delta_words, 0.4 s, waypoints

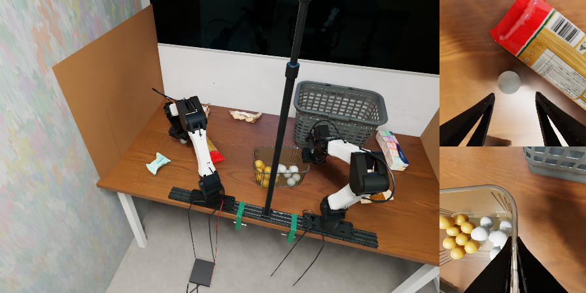R 411 901 896, -14 85 52, 99 14 4, 7. L -198 970 1123, 10 95 29, 92 2 -38, 60. Camera 1022, 0 68 74, 100 0 0

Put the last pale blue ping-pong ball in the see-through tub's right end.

R right 2 down 3 cw 1 close 7 L left 5 down 29 away 17 tipaway 1 tipleft 1 open 1
